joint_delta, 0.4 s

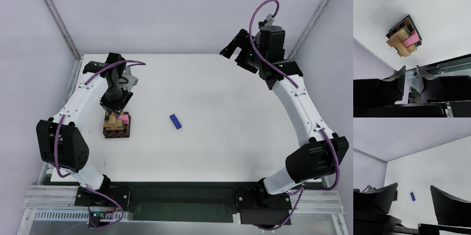R joints 12 88 91 -29 -6 34, 444 -175 327, 84 29 -46, 0 -85 -53, 92. L joints -12 93 85 -74 -4 15, 288 269 176, 15 4 -99, -44 -89 -10, 33. Camera -157 15 945, 49 1 -87, 2 -100 -1

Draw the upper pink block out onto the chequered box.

L445563522504518812514
